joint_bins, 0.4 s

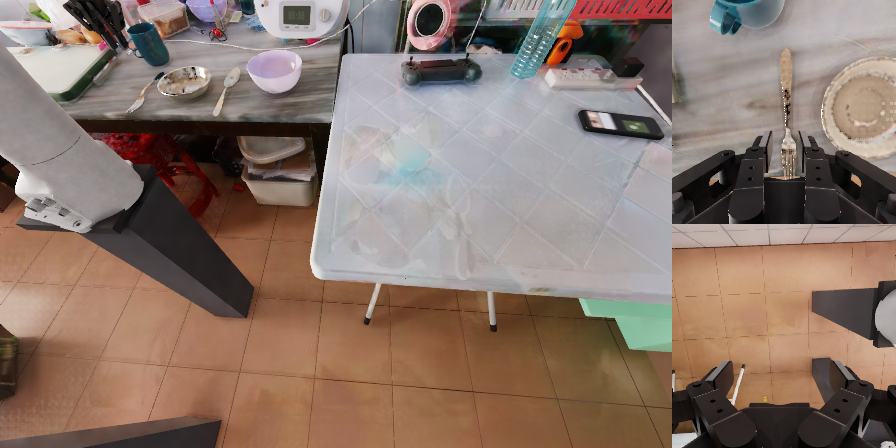R joints -1 -39 0 -154 1 112 46, 321 -252 299, -5 1 -100, -100 4 5, 85. L joints 58 -7 49 -153 10 149 -35, -113 656 135, 0 2 -100, 100 -3 0, 24. Camera 521 -70 441, -7 54 -84, 100 7 -3

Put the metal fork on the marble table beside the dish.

128 128 128 128 128 128 128 255 126 129 130 128 127 128 129 73
